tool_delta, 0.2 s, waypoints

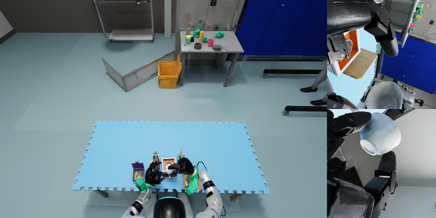R 17 954 327, -92 39 10, -39 -92 7, 46, tips -4 55 136, -6 110 134, -43 38 56. L -42 978 332, 90 -39 18, 24 12 -96, 79, tips 5 -40 136, 1 -130 137, -38 -38 67. Camera 1182, -2 77 64, 100 3 0

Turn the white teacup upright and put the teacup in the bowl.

R500500500500501501454t500500500i500500500 L500507507497501499496t500502500i500500500
